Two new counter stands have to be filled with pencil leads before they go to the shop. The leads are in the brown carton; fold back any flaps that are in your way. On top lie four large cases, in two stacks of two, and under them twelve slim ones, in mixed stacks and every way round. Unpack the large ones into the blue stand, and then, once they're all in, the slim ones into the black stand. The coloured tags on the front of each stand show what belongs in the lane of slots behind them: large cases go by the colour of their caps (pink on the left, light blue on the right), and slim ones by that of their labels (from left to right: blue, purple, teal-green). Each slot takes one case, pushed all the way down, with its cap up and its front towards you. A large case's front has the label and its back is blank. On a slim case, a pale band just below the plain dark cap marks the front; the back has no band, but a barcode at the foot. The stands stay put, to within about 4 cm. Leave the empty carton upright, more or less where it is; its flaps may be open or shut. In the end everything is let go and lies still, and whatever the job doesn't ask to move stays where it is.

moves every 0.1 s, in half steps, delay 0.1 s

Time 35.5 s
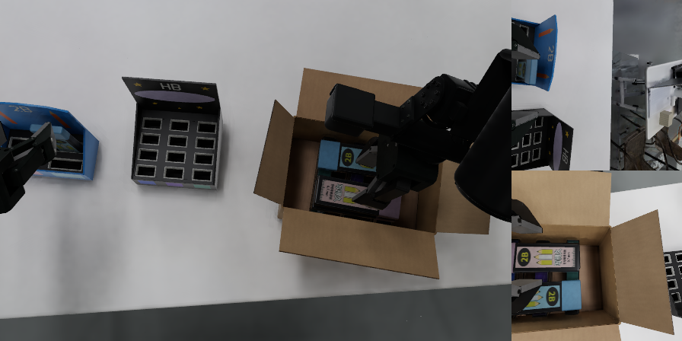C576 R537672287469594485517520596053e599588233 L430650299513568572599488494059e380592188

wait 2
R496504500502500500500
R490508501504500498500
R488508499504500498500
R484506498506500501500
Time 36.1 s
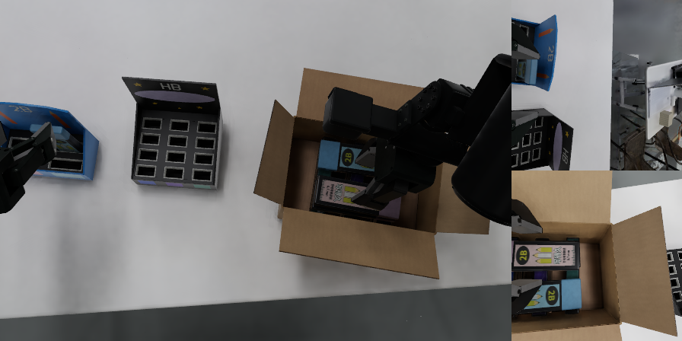C576 R536674287470595488517518597053e599589233 L430650299513568572599488494059e380592188

R484506498
R486506496504500500500
R486506498506500499500
R484506498
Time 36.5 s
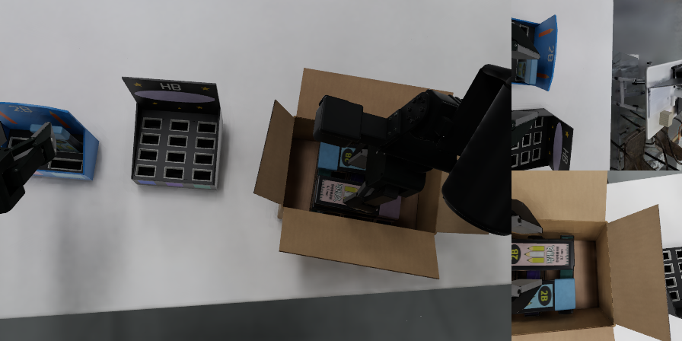C576 R534676287471595492518513598053e598590233 L430650299513568572599488494059e380592188

R484508498504500500500
R488508501
R488508497504500498500
R488506499
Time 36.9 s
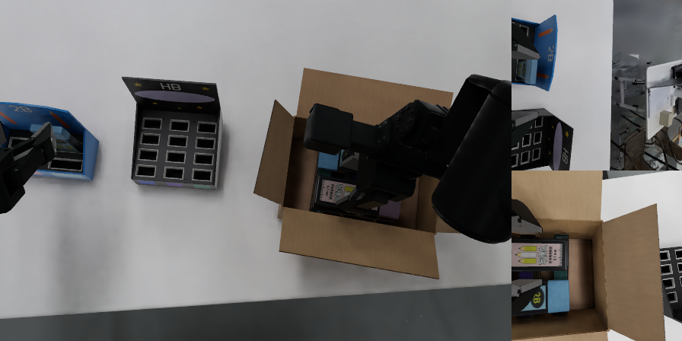C576 R532678287472596496518510598053e598592233 L430650299513568572599488494059e380592188

R488508497
R492512499502500500500
R496512502
R496512500
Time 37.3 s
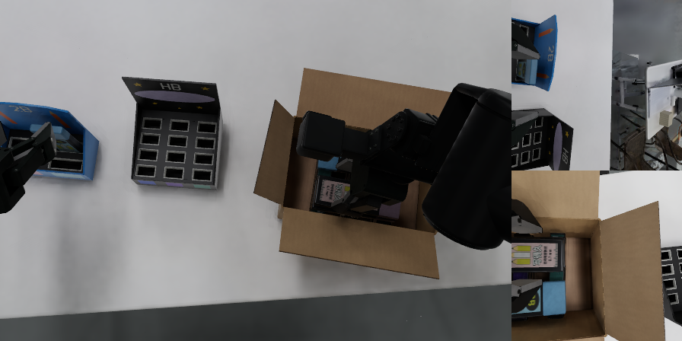C576 R531680286472596496517509598053e597593233 L430650299513568572599488494059e380592188

R496512500
R498512500
R498514500
R498516500
